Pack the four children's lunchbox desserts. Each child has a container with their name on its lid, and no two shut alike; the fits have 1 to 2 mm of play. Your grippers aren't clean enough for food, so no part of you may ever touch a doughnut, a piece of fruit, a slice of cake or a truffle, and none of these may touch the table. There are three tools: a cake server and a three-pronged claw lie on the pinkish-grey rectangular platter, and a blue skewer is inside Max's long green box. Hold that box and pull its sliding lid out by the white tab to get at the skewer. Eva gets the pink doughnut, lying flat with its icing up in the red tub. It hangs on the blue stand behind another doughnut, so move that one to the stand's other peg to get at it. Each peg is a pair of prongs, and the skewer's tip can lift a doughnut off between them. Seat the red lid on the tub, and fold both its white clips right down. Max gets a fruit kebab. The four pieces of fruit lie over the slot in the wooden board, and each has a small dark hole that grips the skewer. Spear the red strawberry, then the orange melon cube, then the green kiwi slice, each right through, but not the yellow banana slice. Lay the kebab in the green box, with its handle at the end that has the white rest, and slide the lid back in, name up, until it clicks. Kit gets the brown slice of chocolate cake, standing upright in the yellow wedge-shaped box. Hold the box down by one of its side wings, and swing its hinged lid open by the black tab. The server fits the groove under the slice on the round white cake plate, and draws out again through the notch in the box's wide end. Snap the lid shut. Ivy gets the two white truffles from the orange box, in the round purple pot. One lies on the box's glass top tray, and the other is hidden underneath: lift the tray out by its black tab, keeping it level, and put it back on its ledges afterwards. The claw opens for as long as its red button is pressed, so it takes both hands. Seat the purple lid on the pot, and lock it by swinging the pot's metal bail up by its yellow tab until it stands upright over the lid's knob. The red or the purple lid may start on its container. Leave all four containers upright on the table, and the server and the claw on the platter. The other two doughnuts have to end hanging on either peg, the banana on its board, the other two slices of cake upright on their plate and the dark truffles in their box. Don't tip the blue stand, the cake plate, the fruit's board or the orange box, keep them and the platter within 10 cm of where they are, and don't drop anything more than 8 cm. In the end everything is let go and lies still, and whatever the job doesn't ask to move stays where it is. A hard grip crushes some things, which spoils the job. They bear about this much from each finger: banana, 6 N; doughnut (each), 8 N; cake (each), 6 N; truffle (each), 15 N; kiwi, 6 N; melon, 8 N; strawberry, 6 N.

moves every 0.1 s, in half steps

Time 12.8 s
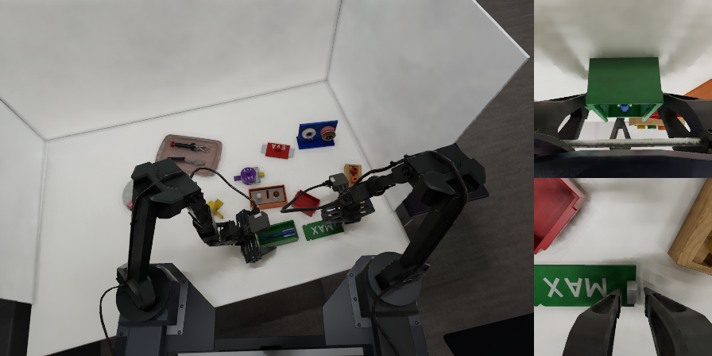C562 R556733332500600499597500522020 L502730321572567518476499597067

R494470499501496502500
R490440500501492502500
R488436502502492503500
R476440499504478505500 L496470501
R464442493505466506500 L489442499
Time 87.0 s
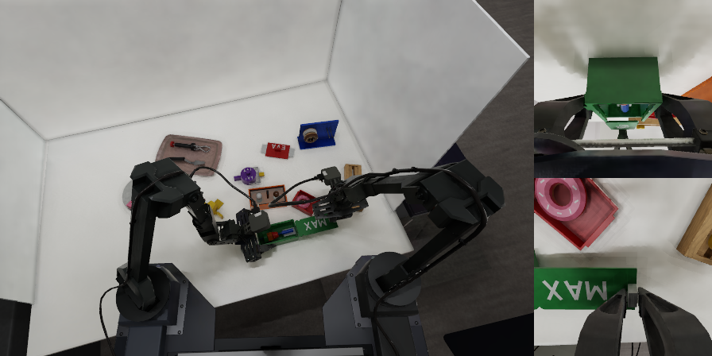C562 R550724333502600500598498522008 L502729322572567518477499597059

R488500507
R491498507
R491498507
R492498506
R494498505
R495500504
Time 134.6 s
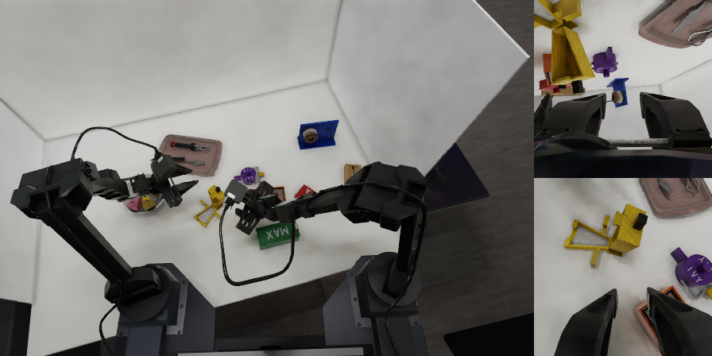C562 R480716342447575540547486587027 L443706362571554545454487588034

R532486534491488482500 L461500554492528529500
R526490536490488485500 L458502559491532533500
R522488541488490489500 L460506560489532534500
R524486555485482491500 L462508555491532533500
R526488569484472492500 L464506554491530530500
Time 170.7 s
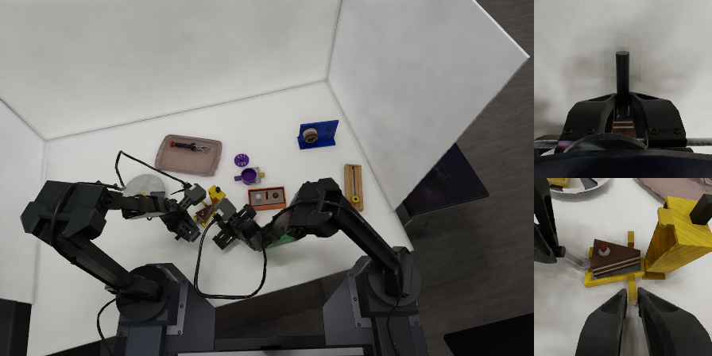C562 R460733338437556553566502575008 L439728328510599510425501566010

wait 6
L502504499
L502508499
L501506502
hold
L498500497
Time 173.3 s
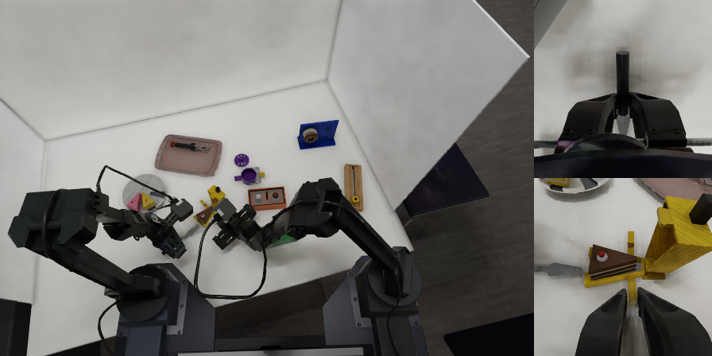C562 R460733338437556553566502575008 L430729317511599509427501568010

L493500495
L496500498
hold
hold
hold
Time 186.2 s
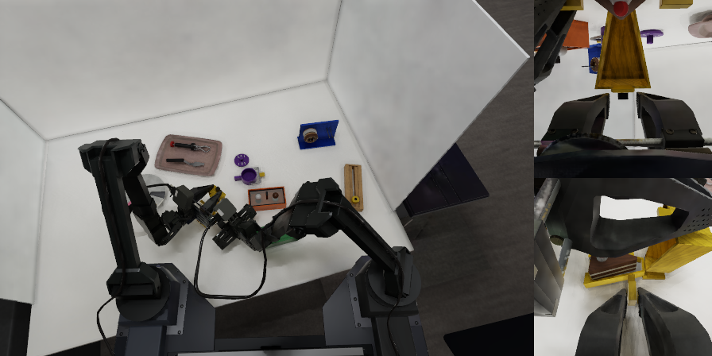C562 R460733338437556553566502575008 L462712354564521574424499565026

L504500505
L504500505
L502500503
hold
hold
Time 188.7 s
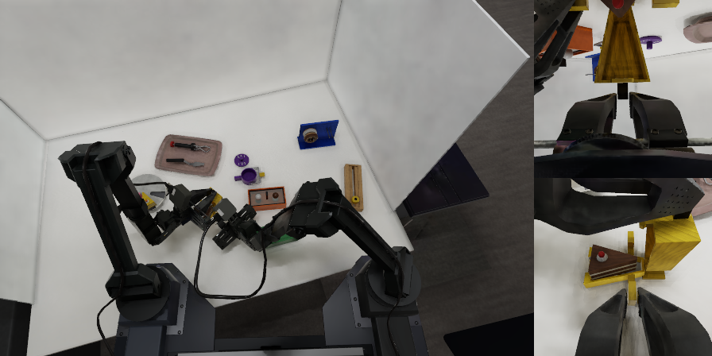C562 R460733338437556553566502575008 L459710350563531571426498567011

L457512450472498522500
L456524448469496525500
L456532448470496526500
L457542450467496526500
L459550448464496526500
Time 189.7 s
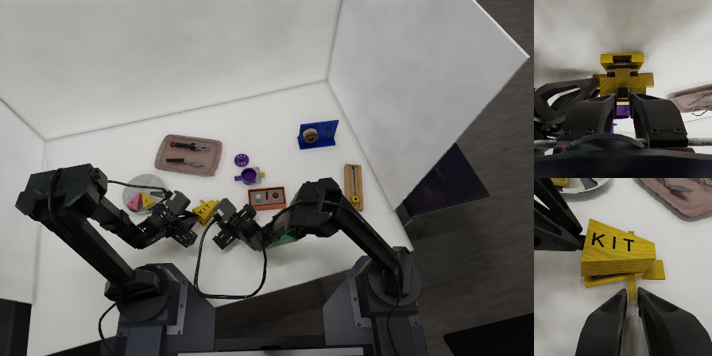C562 R460733338437556553566502576008 L445722334544573552425498566011

L490528487485500510500
L493522491489500509500
L494522492489498509500
L493524491489498509500
L494524492488500507500
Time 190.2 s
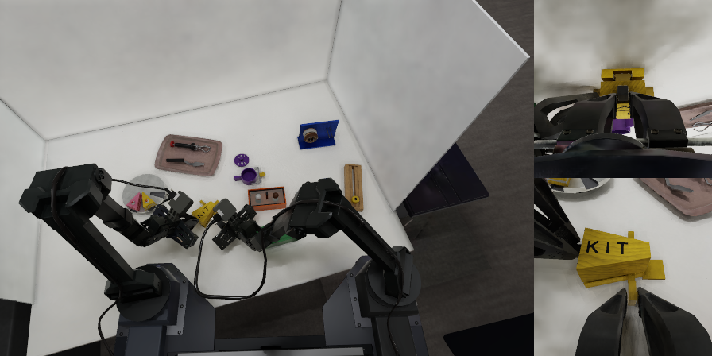C562 R460733338437556553565502576008 L444725333540579547425499566011

L494524489488500507500
L497518492491500505500
L498512494494498502500
L496510495
L496510495
L495512494
L496512495
L496510495
L496510495
L498510494
L497512492
L496512495
L495510494
L496510495
L496510495
L496510495
L496510495
L498510494
L496510495
L498510494
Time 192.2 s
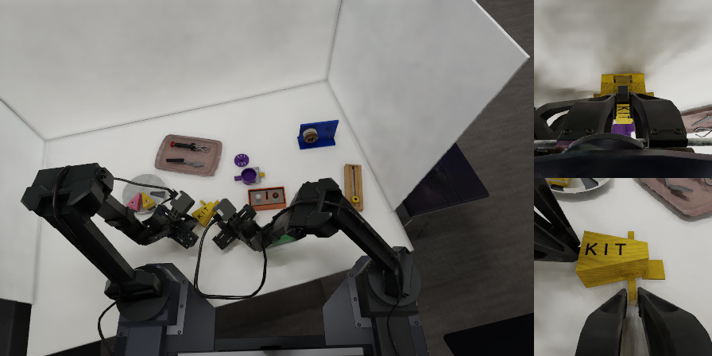C562 R460733338437556553565502576008 L444726333539580545426499567011

R500500500500500500514 L496512495496498501524
R500500500500500500513 L496510495496498501524
R499500498500500500510 L496508495496500501514
R498500497 L499504498
R498500494 L494486505500502500500
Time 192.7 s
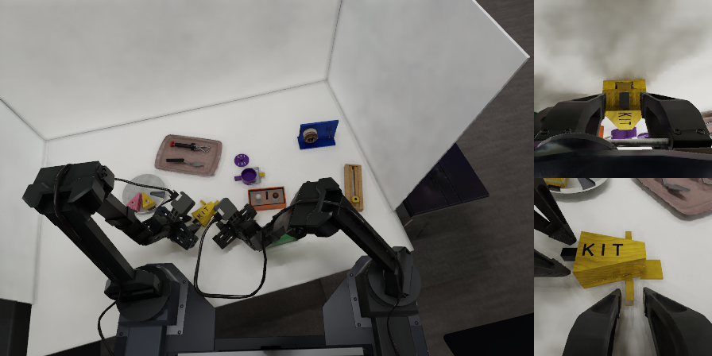C562 R460733339437556554566502575020 L444727332539582543426500567034

R499502496 L492470509500504500500
R499474498 L487456516501506502500
R499450498 L486454514502508503500
R496452498 L484462531502516503500
R494470499 L483472546502522503500
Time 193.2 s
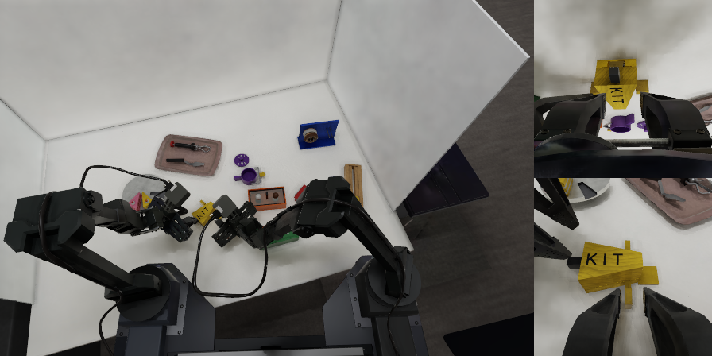C562 R461728339437557554566502575020 L442719336541582540429501571034

R498488497 L482478558502526503500
R496490498 L483480559502526503500
R493490498 L479486567503528500500
R494490499 L480490577502530499500
R497492500 L477494580502530499500
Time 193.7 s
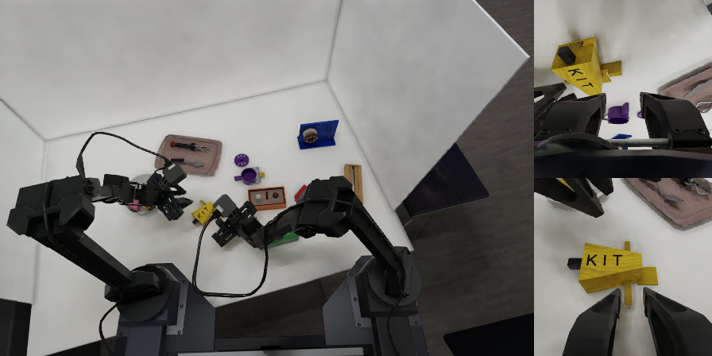C562 R461727339437556554566502575020 L438716350549581531446500584034

R498494497 L478496581501530502500
L476494585503530500500
R498498497 L476494585503528500500
R498500497 L475494584502530499500
R498500497 L475494584503530500500
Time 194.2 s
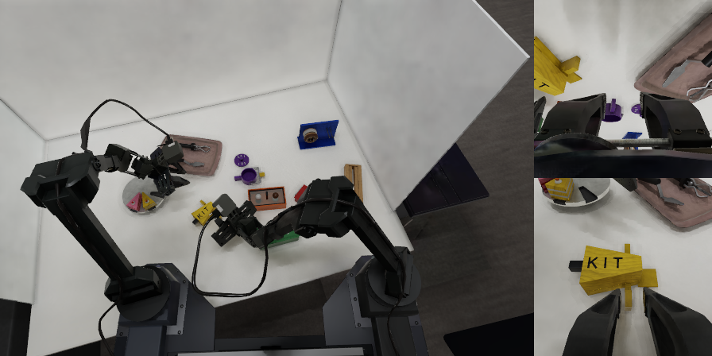C562 R460727339437556554566502575020 L434716367556581518468501595034

L473492585503528500500
L474490587503528500500
L474490587503528500500
L476488588503530500500
L478492589503530500500
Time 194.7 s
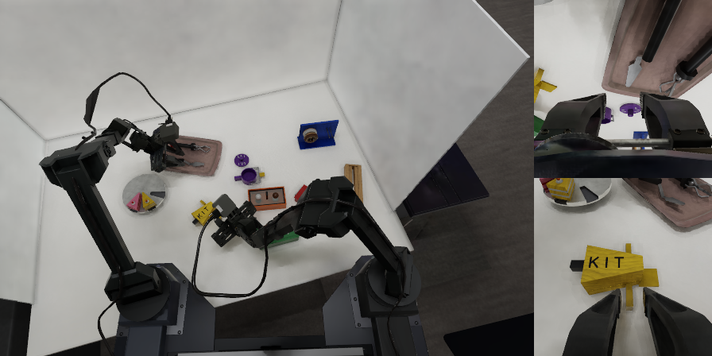C562 R460727339437556554566502575020 L429717385559581505490502600034

L480496587503530500500
L483496585504528499500
L490492561506520501500
L494496551506514501500
L495500548506512501500
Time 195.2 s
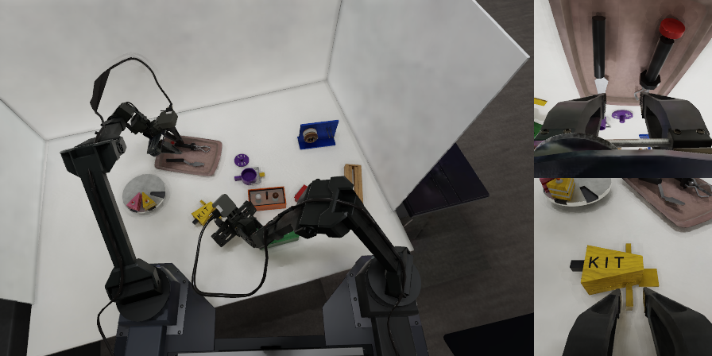C562 R460727339437556554566502575020 L425721397560580494507502600034

L496504544506512501500
L497498538506510501500
L498494532506510501500
L498490530506508501500
L501488527507506502500
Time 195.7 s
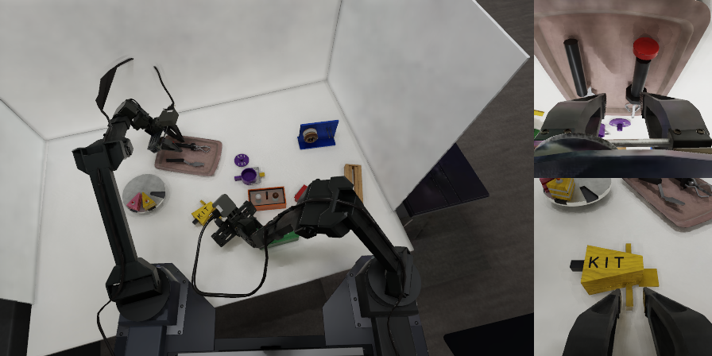C562 R460727339437556554566502575020 L424725402560580490513503599034

L502486529507506502500
L500486528507506502500
L503486526507506499500
L502482522506504501500
L502476519507502499500
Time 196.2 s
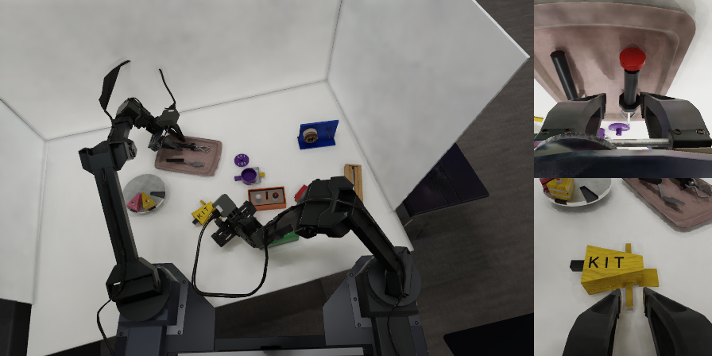C562 R460727339437556554566502575020 L423727404559580488517503599034

L504474518508502501500
L504474518508500501500
L502474516506500501500
L501474517507500502500
L503476513
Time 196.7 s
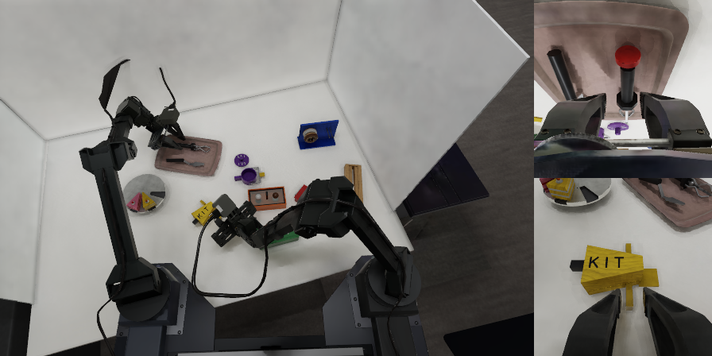C562 R460727339437556554566502575020 L423727405559580488517502598034

L503482510
L501484507
L498484507
L498492504
L498496501
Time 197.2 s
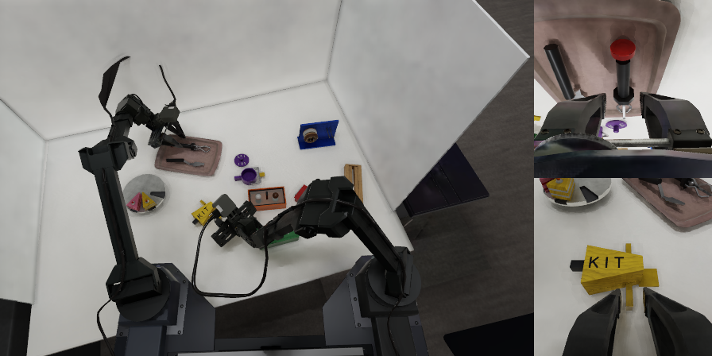C562 R460727339437556554566502575020 L424725406558580490517500599034

hold
hold
hold
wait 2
L500512500499500498491
L503522498499502498491
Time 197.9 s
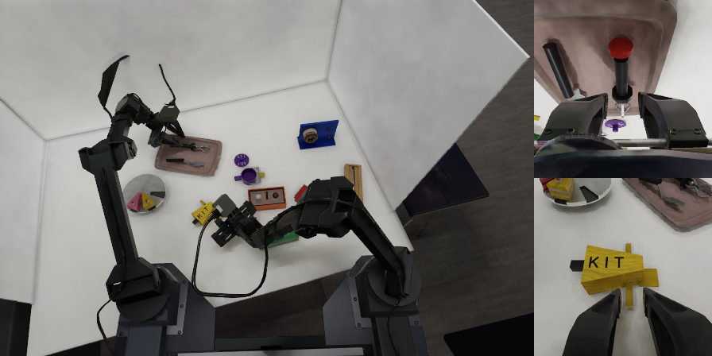C562 R460727339437556554566502575020 L424724407558581491517499599028

L503528498498502497494
L503532495
L505536493
L505536493
L503538495
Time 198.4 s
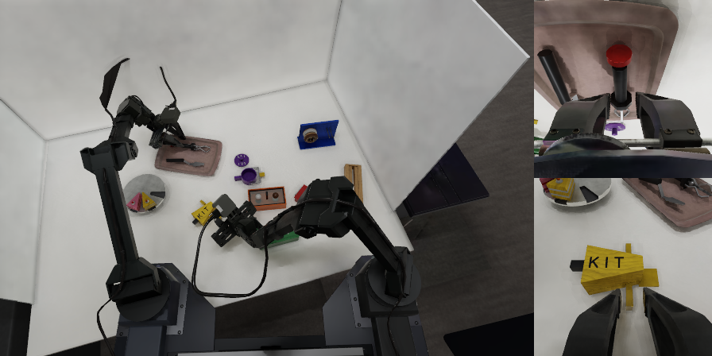C562 R460727339437556554566502575020 L424727407559580491517499599024

L503538495
L502530493
L502524493
L503522495
L504522492
L502520493
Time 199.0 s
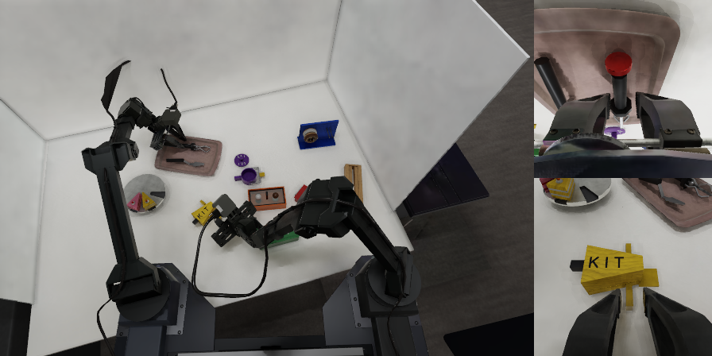C562 R460727339437556554566502575020 L424729407559580491517499599024

L502520493
L503514495
L502508499
L502504499
hold
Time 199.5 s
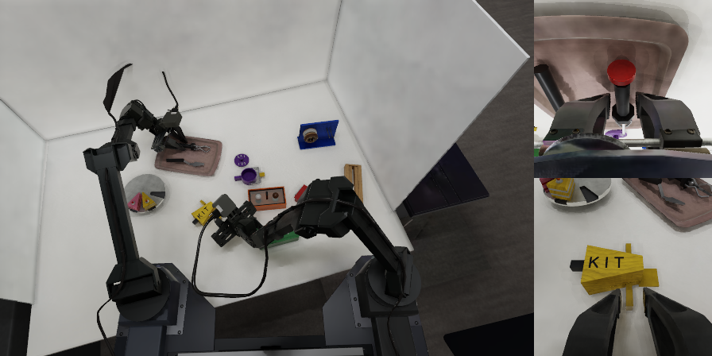C562 R460727339437556554566502575020 L424731406559580489518500598024

hold
hold
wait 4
L500498500500500500482
L500500500500500500482
L498498501502500499492
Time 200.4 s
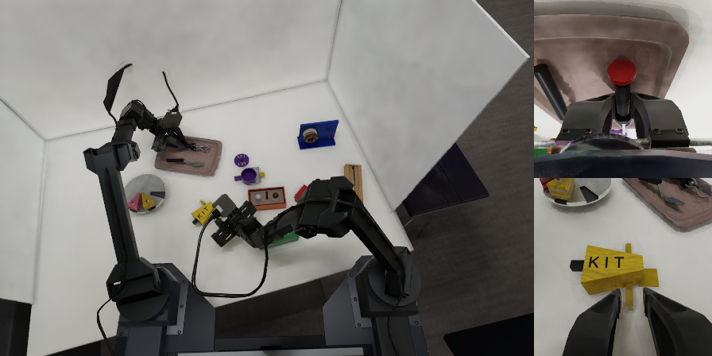C562 R460727339437556554566502575020 L424731406559580489518500598012

L500500500500500500494
L498500501500500500494
L499500498500500500494
hold
hold
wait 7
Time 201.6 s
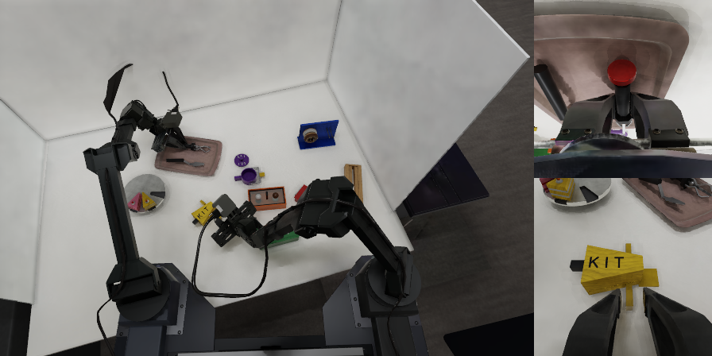C562 R460727339437556554566502575020 L425731406560580489518500598012

hold
R529492492497496487512 L500484503
R557484485496490475512 L500470503
R558476490494492477507 L500464503
R573464496490492475500 L493430491508504501490
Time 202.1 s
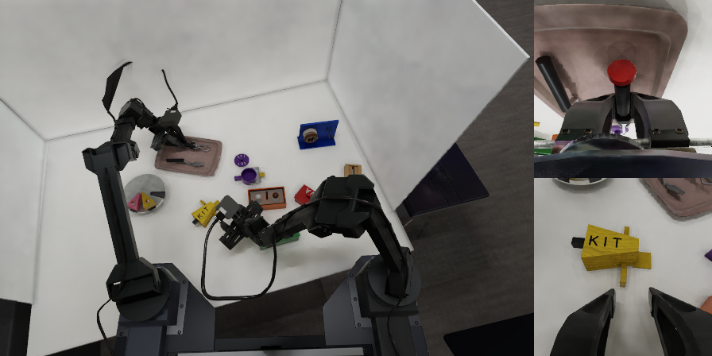C562 R469724335442565548561495579031 L425728406560579488519500598012

R594452497488488472500 L491400476516510500490
R599430506484488477500 L483376465523518500490
R595418514485488484500 L476372457526520500490
R585408524485490494500 L477384449527524499490
R580404526484488500500 L479392448530526499490
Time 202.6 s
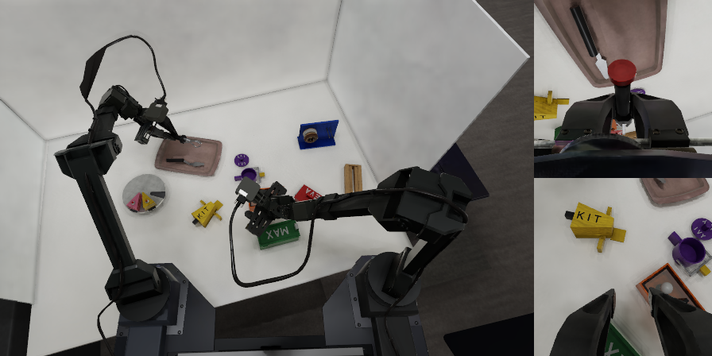C562 R488706337446576536550495586032 L423704397559581493536482592012

R569418522488490504500 L494426457526524500490
R559430522493490508500 L502454468522520498490
R551438519495490509500 L507472474520518499490
R532462511493496508500 L503484485512510498490
R526458517496496511500 L507486487514510499490
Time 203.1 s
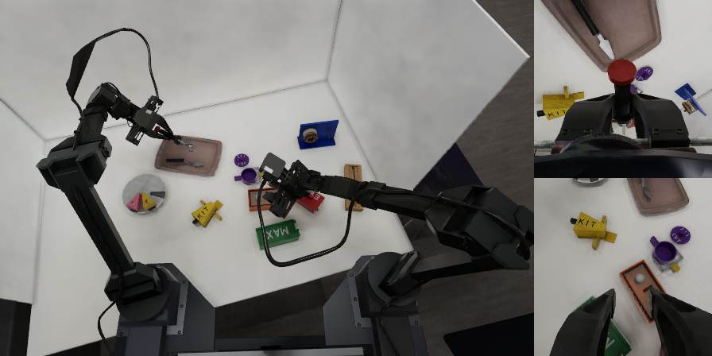C562 R500691341439574529543500590032 L424694391559581497549467581012

R525448521500490513500 L512490483517514499490
R532436531501490514500 L515486480522518498490
R520456525499494511500 L511494488512510498490
R488460533502484512500 L516496488514512499490
R460456542503474513500 L528498480522520498490
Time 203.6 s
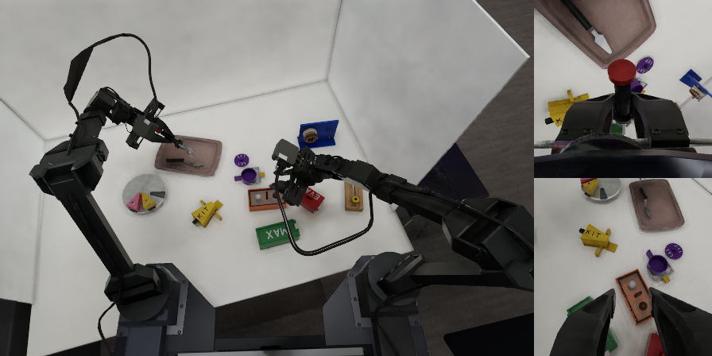C562 R503681345430568523532500595032 L426692387559581502558456569012

R463466540500478513500 L525498483519518498490
R473490537497486510500 L529500482519520498490
R477512529498490507500 L534504478524526499490
R485512522498494504500 L539504475529530498490
R491506515 L542502472530530496490
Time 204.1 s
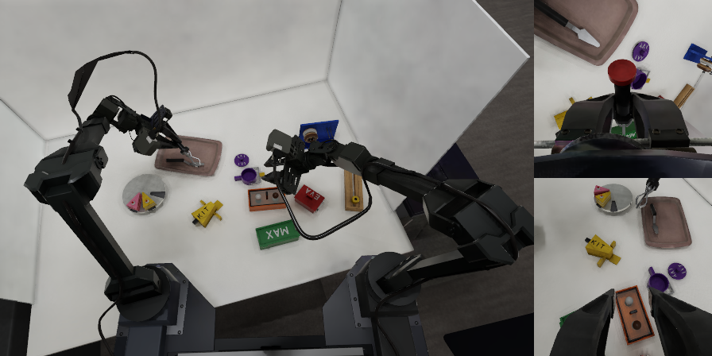C562 R498680350425565515521501598032 L433692382561579506570443544012

R494498512 L542504472529528498490
R496498511 L539504472529528498490
R496498511 L542506472529530498490
R497496510 L540508470529530498490
R499498506 L540508470528528496490
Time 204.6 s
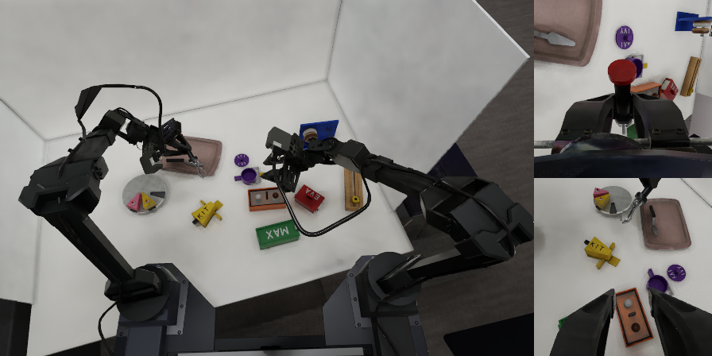C562 R498680351425564515521502598032 L441691376563576511576436509012

L540508470528528496490
L539508472528528496490
L540508470528530496490
L540508470526530497490
L540510470526528497490
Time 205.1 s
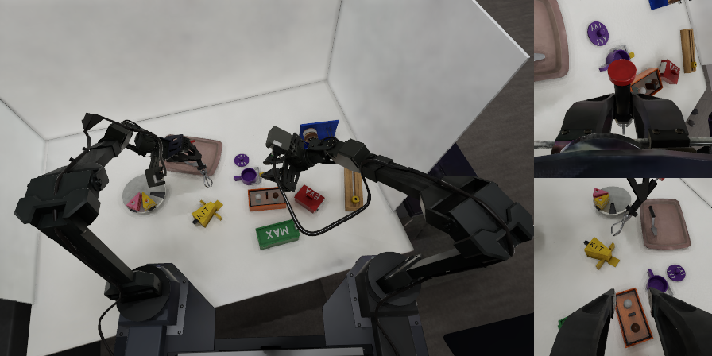C562 R498680351425564515521502598032 L450690370568572514573437473012

L540510470526528497490
L539512469526530497490
L539512469526530497490
L539512469526530497490
L541510468526528497490
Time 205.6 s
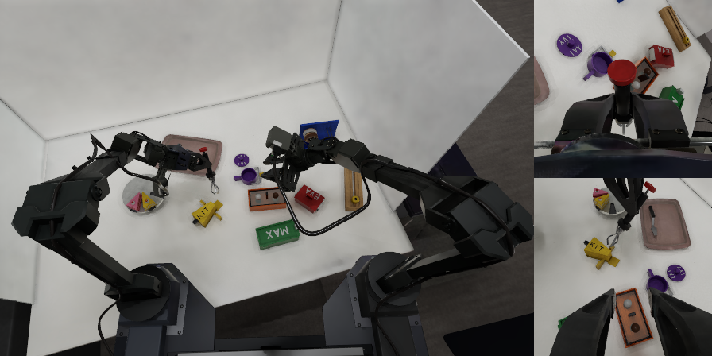C562 R498680351425564515521502598032 L458690364572568516562448441012

L541512468526528497490
L541512468525530496490
L542512469524530499490
L546512471524530499490
L546514471524530499490
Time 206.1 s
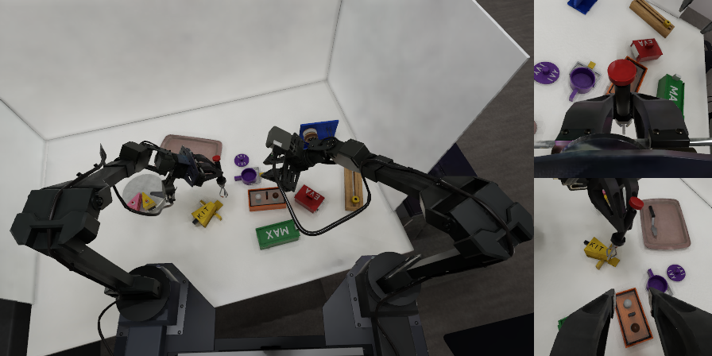C562 R498680351425564515521502598032 L467689358576563514544466417012

L550514473526530497490
L553512476526530497490
L563512483524530499490
L568512489524530499490
L548514493513520500490
